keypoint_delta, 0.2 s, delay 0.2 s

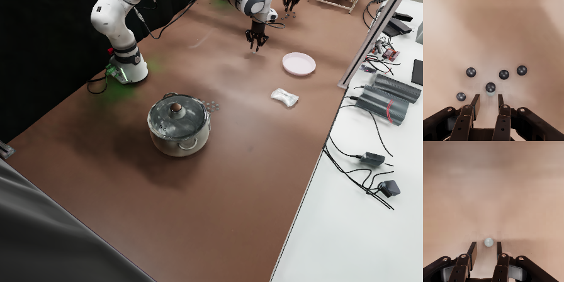R 257 821 1184, 1 100 0, 83 -1 -55, 34. L 536 819 1614, 0 100 1, -96 0 -26, 32. Camera 855, 0 84 54, 100 0 0

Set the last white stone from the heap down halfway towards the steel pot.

R500499499501499496494500501 L497501504505500500496500497
